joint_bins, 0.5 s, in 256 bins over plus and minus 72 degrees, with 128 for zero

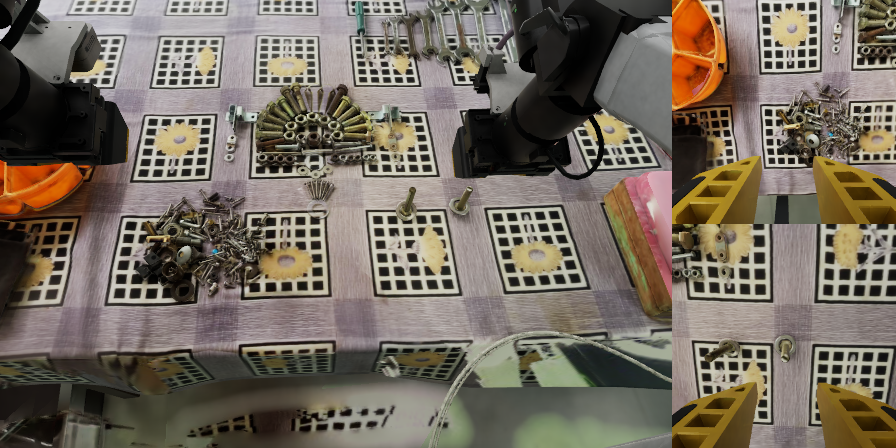R joints 1 96 77 -55 1 0, 365 -222 121, 28 0 -96, 2 -100 1, 39. L joints -3 88 85 -68 0 -3, 337 215 194, 32 0 -95, 0 -100 0, 34. Camera 59 -16 546, 47 -4 -88, -3 -100 3

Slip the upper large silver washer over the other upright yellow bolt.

done
